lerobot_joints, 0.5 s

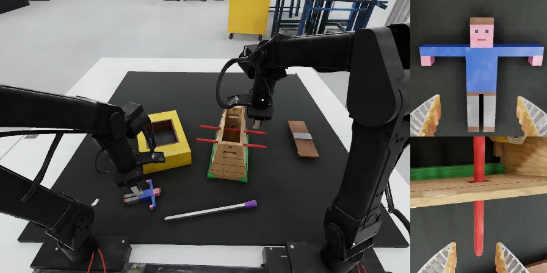R joints 26 103 84 -59 8 -58, 353 -142 149, 25 -3 -97, 96 -13 25, 25. L joints -23 71 35 -47 6 47, 170 196 60, 5 -12 -99, -94 -34 0, 51. Camera -208 -4 563, 76 3 -65, 4 -100 0
{"right_j1.pos": 26.5, "right_j2.pos": 102.8, "right_j3.pos": 84.3, "right_j4.pos": -59.0, "right_j5.pos": 7.6, "right_j6.pos": -58.2, "right_grip.pos": 27, "left_j1.pos": -23.4, "left_j2.pos": 71.3, "left_j3.pos": 34.9, "left_j4.pos": -47.3, "left_j5.pos": 5.6, "left_j6.pos": 46.6, "left_grip.pos": 56}

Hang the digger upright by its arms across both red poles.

{"right_j1.pos": 26.5, "right_j2.pos": 102.8, "right_j3.pos": 84.3, "right_j4.pos": -59.0, "right_j5.pos": 7.6, "right_j6.pos": -58.2, "right_grip.pos": 28, "left_j1.pos": -24.3, "left_j2.pos": 73.8, "left_j3.pos": 32.2, "left_j4.pos": -40.8, "left_j5.pos": 5.8, "left_j6.pos": 45.7, "left_grip.pos": 55}
